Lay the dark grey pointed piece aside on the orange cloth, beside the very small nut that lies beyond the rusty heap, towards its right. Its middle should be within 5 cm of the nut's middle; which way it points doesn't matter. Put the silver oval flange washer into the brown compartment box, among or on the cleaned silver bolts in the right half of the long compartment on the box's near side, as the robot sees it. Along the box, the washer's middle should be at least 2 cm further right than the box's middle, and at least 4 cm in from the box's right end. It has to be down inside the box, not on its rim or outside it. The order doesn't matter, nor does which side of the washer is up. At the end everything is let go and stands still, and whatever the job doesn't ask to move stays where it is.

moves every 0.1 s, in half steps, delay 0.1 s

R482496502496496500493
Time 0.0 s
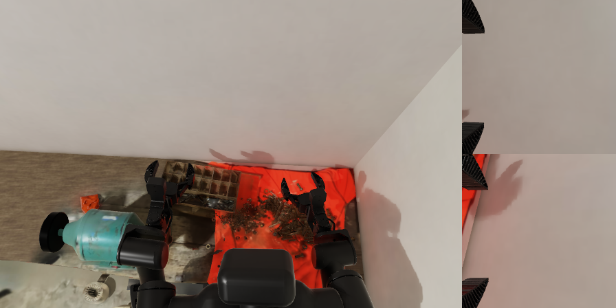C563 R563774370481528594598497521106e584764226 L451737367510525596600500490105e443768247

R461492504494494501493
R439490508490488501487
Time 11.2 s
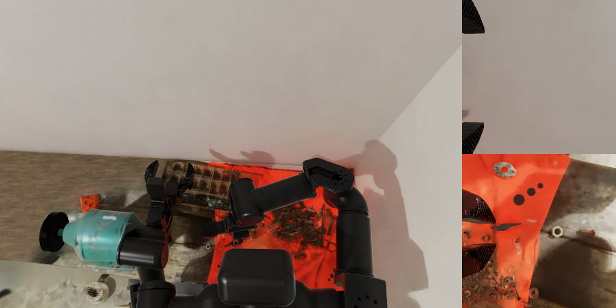C563 R502801311488599496480501598026e573699324 L451737367510525596600500490105e443768247

R495506493
R490508495500496502500
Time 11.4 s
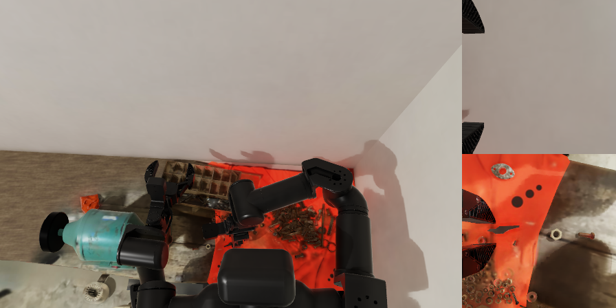C563 R501801310489599496478501598026e573699324 L451737367510525596600500490105e443768247

R492510495
R495512491
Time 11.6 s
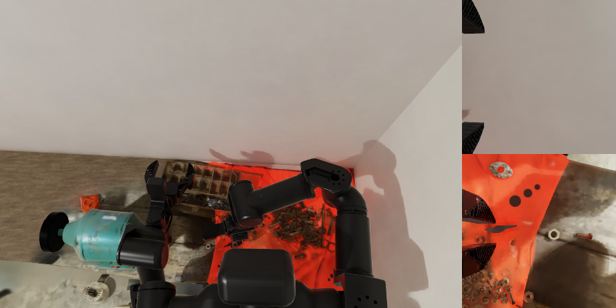C563 R501802310488599496477501597026e572700324 L451737367510525596600500490105e443768247

R493512491500498502500
R495510493
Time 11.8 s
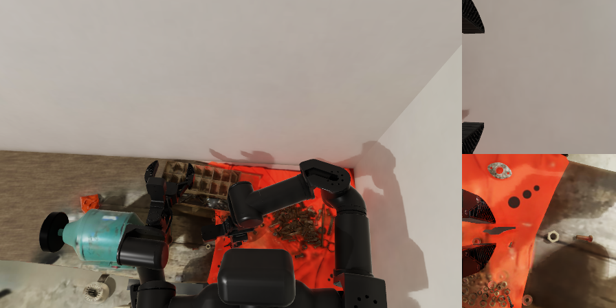C563 R500803309487599496477501597026e572701324 L451737367510525596600500490105e443768247

R497512494
R495514493
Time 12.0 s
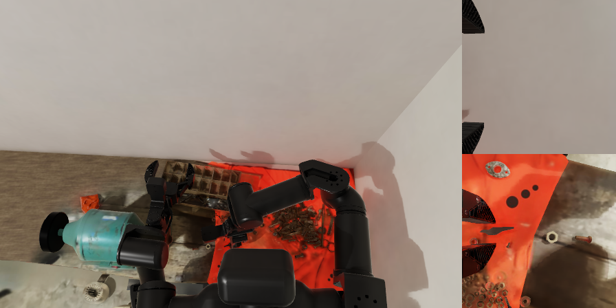C563 R500804309487599496476501597026e572701324 L451737367510525596600500490105e443768247

R495512493500498502500
R496512496e502520498
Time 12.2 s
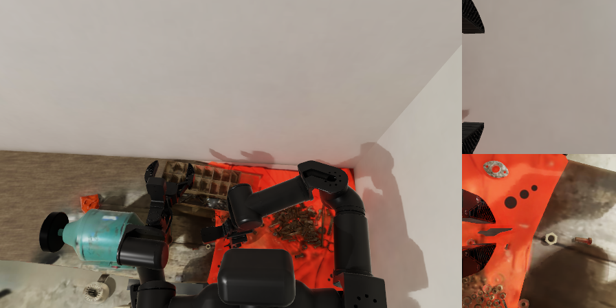C563 R499805309487599497476500597026e572703324 L451737367510525596600500490105e443768247

R499514494e502522496
R497512494
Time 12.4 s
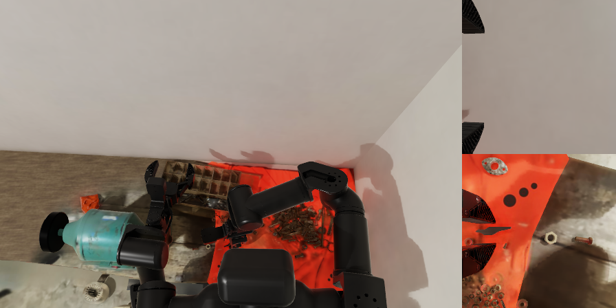C563 R499806309487599497476500597026e572704324 L451737367510525596600500490105e443768247

R496510498
R498514498
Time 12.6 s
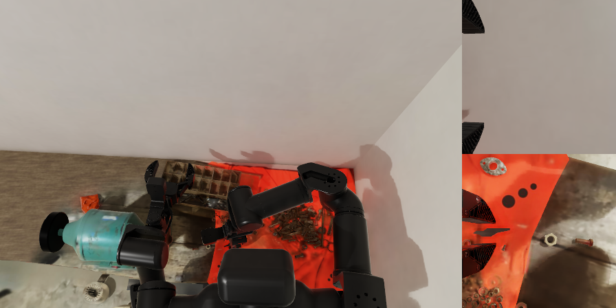C563 R499808308487599497476500597026e572705324 L451737367510525596600500490105e443768247

R498512496
R498510496
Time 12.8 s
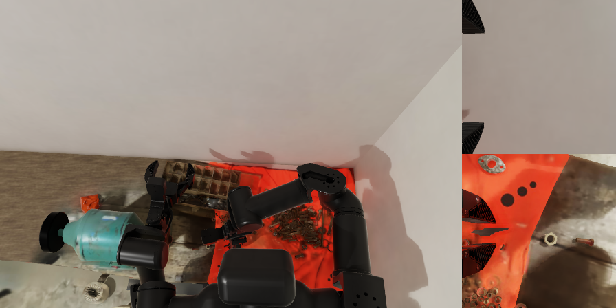C563 R499809308487599497476500597026e572706324 L451737367510525596600500490105e443768247

R498508498
R500508496
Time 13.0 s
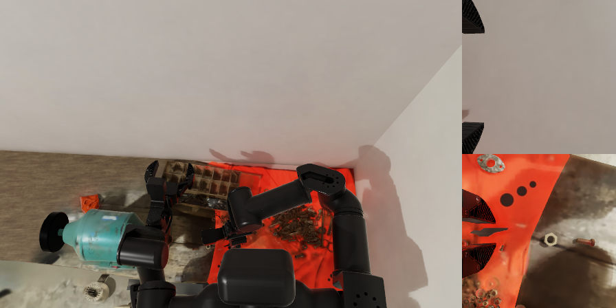C563 R499810308487599497476500597026e572706324 L451737367510525596600500490105e443768247

R498508498
R498508498e502518496
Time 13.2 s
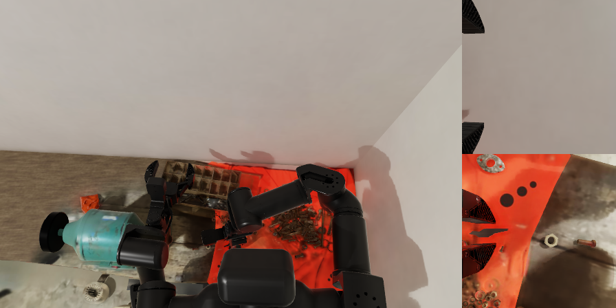C563 R499810308487599497476500597026e572707324 L451737367510525596600500490105e443768247

R498508498e502518496
R500500500
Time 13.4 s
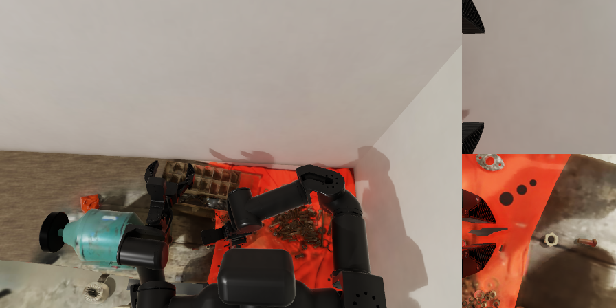C563 R499811308487599497475500597026e572708323 L451737367510525596600500490105e443768247

hold
hold
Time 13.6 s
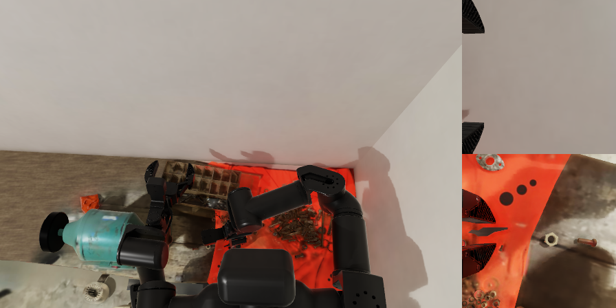C563 R499811308487599496476500597026e572708323 L451737367510525596600500490105e443768247

hold
R500500500500500500474
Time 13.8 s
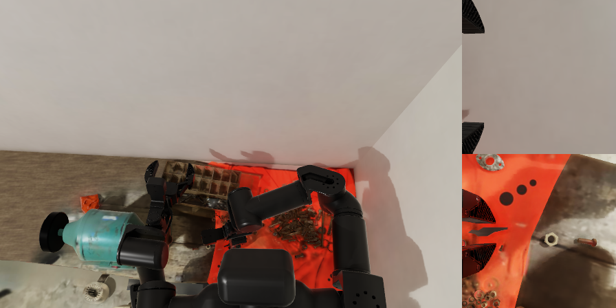C563 R499811308487599496476500597026e572708323 L451737367510525596600500490105e443768247

R500500500500500500474
R500500500502500500482
